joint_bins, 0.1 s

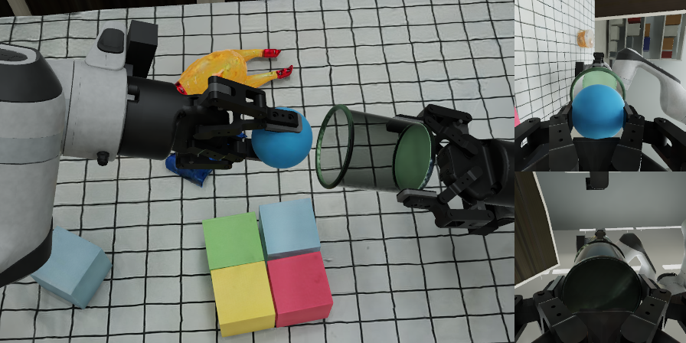R joints -33 30 11 -133 73 71 -24, 429 -146 234, 2 95 31, -100 2 1, 80. L joints 0 -6 -6 -143 -80 108 -1, 433 -7 288, -1 -94 -34, 1 -34 94, 49. Camera 112 29 839, 46 -3 -89, -6 -100 0

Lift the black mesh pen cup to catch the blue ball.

127 128 128 128 128 128 128 120 128 128 128 128 128 128 128 27
